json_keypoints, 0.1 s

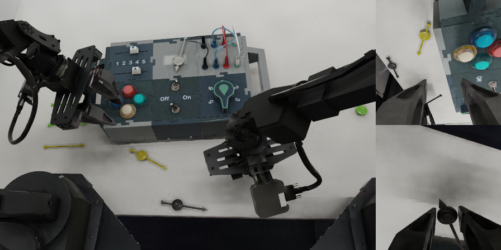R 111 -45 67, 0 -1 -100, -27 96 -1, 23. L 196 202 145, -5 -41 -91, 99 -14 1, 39. Camera -105 6 706, 44 9 -90, 3 -100 -8
{"right": {"points": [111.0, -44.6, 187.5, 116.7, -66.1, 67.6, 104.9, -24.6, 67.3]}, "left": {"points": [202.7, 251.9, 254.6, 225.8, 198.2, 145.7, 167.1, 206.7, 145.2]}}

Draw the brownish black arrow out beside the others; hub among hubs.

{"right": {"points": [112.0, -31.8, 202.9, 122.4, -47.6, 82.7, 104.6, -12.2, 83.1]}, "left": {"points": [189.7, 216.8, 248.2, 209.2, 159.8, 140.2, 150.5, 171.0, 140.2]}}
